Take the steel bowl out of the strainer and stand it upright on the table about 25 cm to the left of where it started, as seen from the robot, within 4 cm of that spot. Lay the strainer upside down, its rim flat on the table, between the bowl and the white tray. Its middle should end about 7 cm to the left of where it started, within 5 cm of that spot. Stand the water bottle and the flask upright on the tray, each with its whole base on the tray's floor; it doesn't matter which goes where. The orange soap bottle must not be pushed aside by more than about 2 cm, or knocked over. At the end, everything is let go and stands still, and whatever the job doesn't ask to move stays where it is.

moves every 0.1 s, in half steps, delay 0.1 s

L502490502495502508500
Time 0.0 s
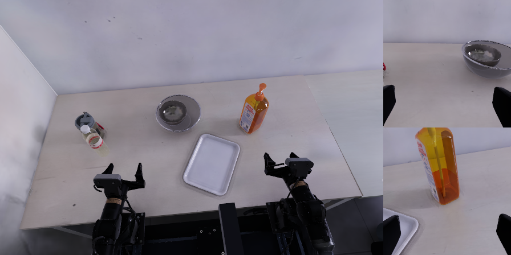C559 R576693339488533594598516507100 L434688329504524597600496496100

L504480504489506513500
L507464511482512525493
L509452517477514532493
L514446531473522542490
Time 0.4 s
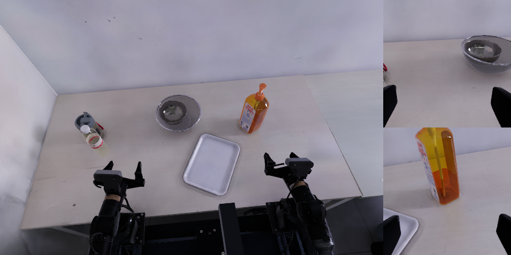C559 R576693339488533594598516507100 L435684330506532594600505492094

L517442541468526550493
L522446556466532552489
L525452564464536553492
L530464575464540551490
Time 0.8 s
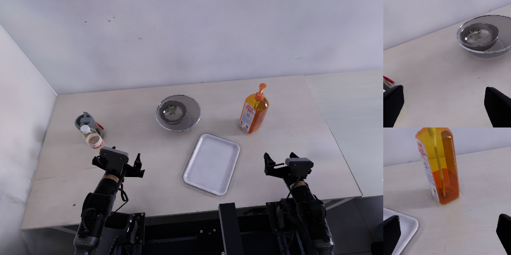C559 R576693339488533594598516507100 L438674339508552585591531473080

L534472581462542547493
L538486587464542545490
L541496591465544543493
L547512594465548541490
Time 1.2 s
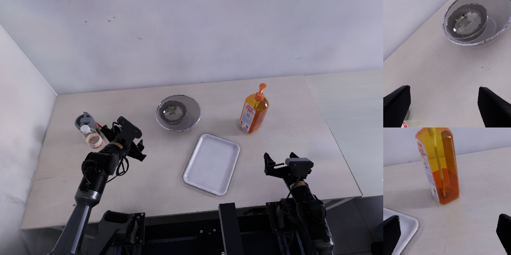C559 R576693339488533594598516507100 L443670353510570570571544446067

L549524594465550541493
L553542592465552539490
L557548591465554537493
L558562587465556533490
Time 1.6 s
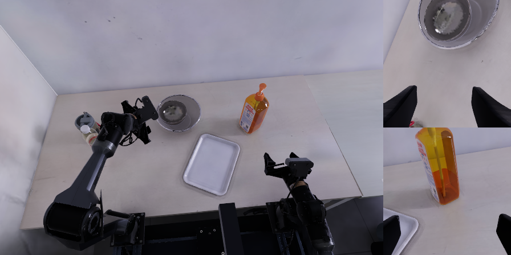C559 R576693339488533594598516507100 L451677371509586551541543420054

L560574583466556531493
L559586573466556529491
L559592563466554528494
L551584546470546520494
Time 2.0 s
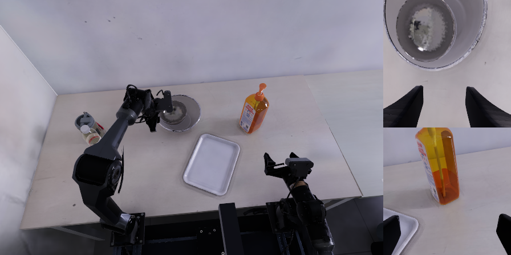C559 R576693339488533594598516507100 L459691385506595531507530405042

L544574533475540516500
L535558521481532511500
L529546514483526509500
L522526506490516505500
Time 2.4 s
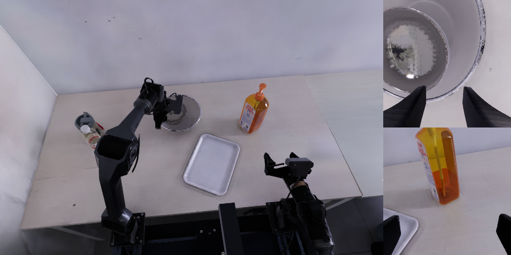C559 R576693339488533594598516507100 L465703391503598518485519403039

L514512499494508502500
L511502493
L508498495
L508498495
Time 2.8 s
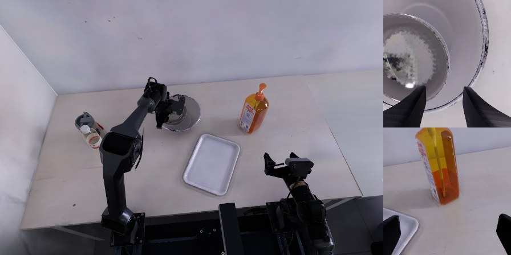C559 R576693339488533594598516507100 L465704391502598517484517403039

L508498495
L508500495
L506500496
hold
hold
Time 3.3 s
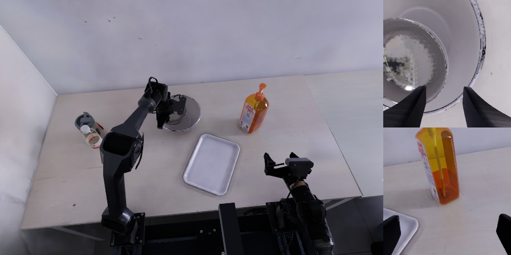C559 R576693339488533594598516507100 L466704391503599516483517403039

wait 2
L502520502
L506538502
L508558505498502502500
L509572509
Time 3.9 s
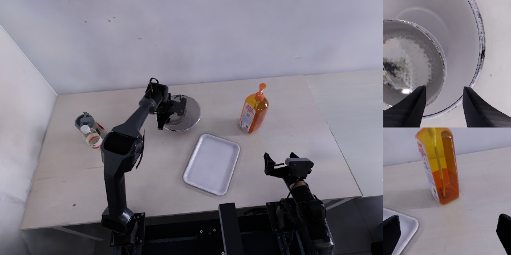C559 R576693339488533594598516507100 L467708391503599515482515403039

L505566510
L501556510
L499542510
L499534508
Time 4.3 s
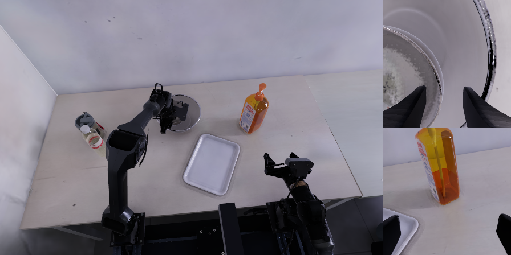C559 R576693339488533594598516507100 L468718392503599515482515403039

L498528506
L498524502
L496518500
L496516498
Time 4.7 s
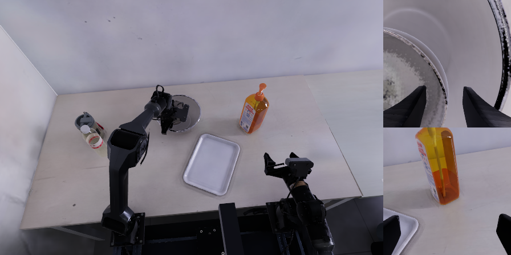C559 R576693339488533594598516507100 L468720393503599516482516403039

L496514496500500500461
L494512496498500502461
L496510498500500500477
L496506500500498500495
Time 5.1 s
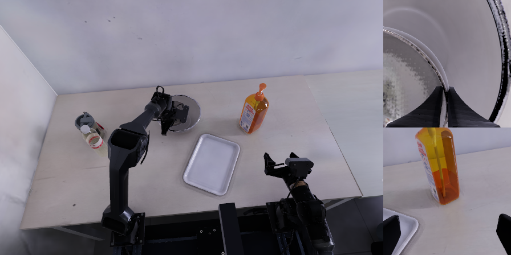C559 R576693339488533594598516507100 L468721392502599515482515403006

L498504502502500500495
L498500502502500500495
hold
hold
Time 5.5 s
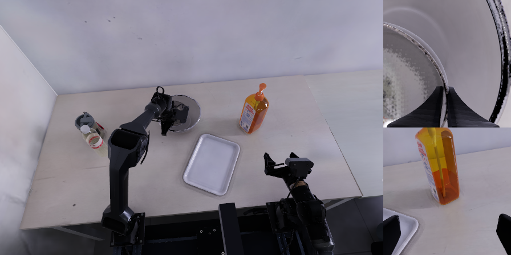C559 R576693339488533594598516507100 L468722392503599515482515403006

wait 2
L498480502502500500495
L498458502504500498495
L500422502508500499495
L500388502512500497495
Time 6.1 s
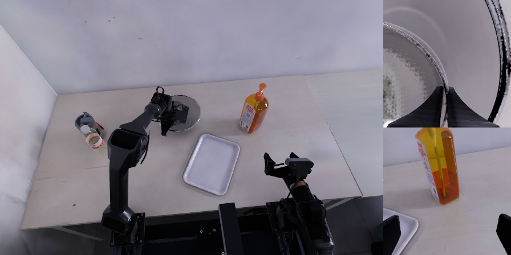C559 R576693339488533594598516507100 L468718391502599514482515403006

L494348506516498495495
L487324511521496494495
L434358503516484495495
L380400497512470497495
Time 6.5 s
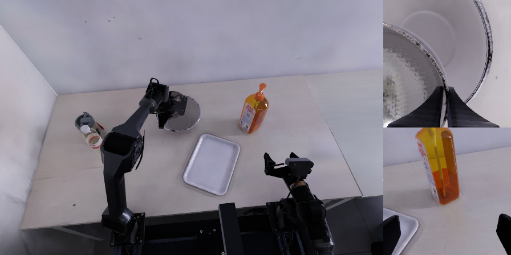C559 R576693339488533594598516507100 L463697392504597523487523404006

L340454490504460500496
L328486487498456500496
L333512485496456500496
L338524488496458500496
